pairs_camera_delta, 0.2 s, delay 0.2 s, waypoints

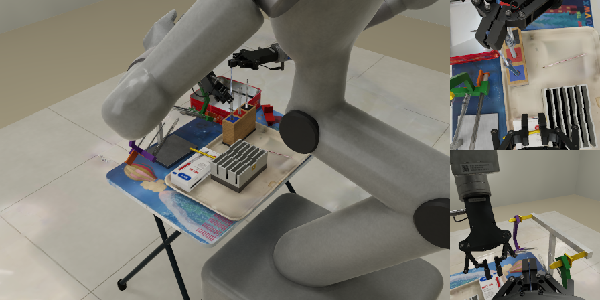R 22 -245 1293, -90 27 -35, -44 -55 71, 1. L -12 -143 1261, 34 45 83, 76 39 -52, 13. Camera 860, 0 -80 -61

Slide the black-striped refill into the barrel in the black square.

R: position x=+3 y=+34 z=+18 rotation rx=-0.8 ry=+15.1 rz=+11.3 grip=-1 | L: position x=-1 y=+0 z=+0 rotation rx=-0.2 ry=-0.2 rz=-0.4 grip=+2
